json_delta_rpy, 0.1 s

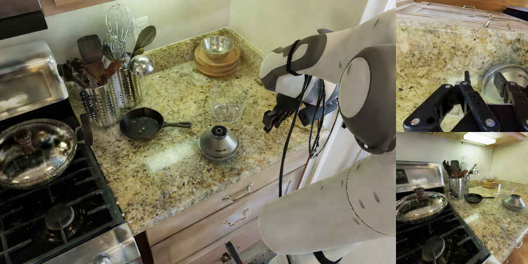R 357 -175 133, 18 16 -97, -16 98 13, 40. Camera -168 362 859, 61 -32 -72, -47 -88 0

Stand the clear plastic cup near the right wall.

{"arm": {"position": {"x": 24.5, "y": 8.8, "z": 6.9}, "rotation": {"roll": -1.9, "pitch": -0.1, "yaw": 1.2}}}
